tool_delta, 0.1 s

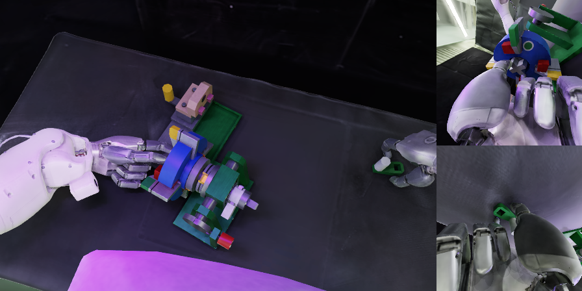R 396 782 283, -2 100 0, -2 0 -100, 45, tips -49 -66 201, -45 -119 202, -21 -75 99, -2 -79 92, 15 -87 82. L -102 695 265, 91 -18 -38, 33 87 37, 39, tips -49 73 199, -48 124 200, -20 75 102, 0 77 96, 19 83 84. Camera 796, 0 92 40, 100 0 0

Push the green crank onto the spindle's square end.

R500500502500500500502t500500500i500500500l500500500 L500500500500500500461t500499500i500500500m500500500r500500500
